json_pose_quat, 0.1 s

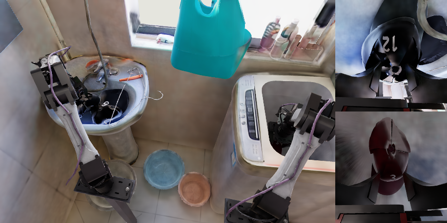R 397 -432 335, 25 -3 -97, -1 -100 3, 61. L 368 537 481, 16 -8 -98, 74 -65 17, 60. Camera -200 -7 1288, 58 12 -80, 19 -98 0
{"right": {"position": [0.397, -0.432, 0.335], "rotation": [0.014, 0.992, -0.002, 0.128], "gripper": 0.061}, "left": {"position": [0.368, 0.537, 0.481], "rotation": [0.068, 0.906, 0.413, 0.057], "gripper": 0.060}}

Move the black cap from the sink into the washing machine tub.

{"right": {"position": [0.397, -0.436, 0.290], "rotation": [0.025, 0.991, 0.004, 0.135], "gripper": 0.021}, "left": {"position": [0.368, 0.539, 0.480], "rotation": [0.063, 0.905, 0.417, 0.057], "gripper": 0.017}}
